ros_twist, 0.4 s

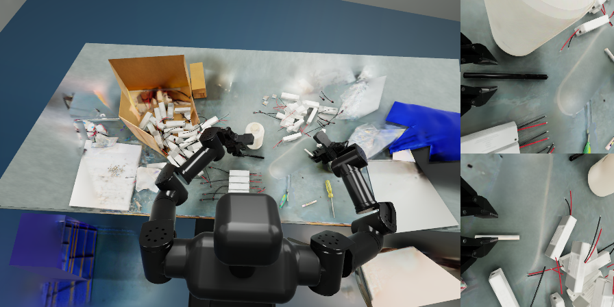R 501 -384 47, 27 31 -91, 76 -66 0, 30. L 504 -12 32, -5 -49 -87, -99 12 -1, 33. Camera 37 37 1213, 36 1 -93, 5 -100 1

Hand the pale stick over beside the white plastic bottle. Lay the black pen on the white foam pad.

right_twist: {linear: {x: 0.037, y: -0.006, z: -0.071}, angular: {x: 0.00, y: 0.00, z: -0.01}}
right_gripper: {position: 0.030}
left_twist: {linear: {x: -0.002, y: -0.006, z: -0.023}, angular: {x: 0.00, y: 0.00, z: 0.00}}
left_gripper: {position: 0.032}
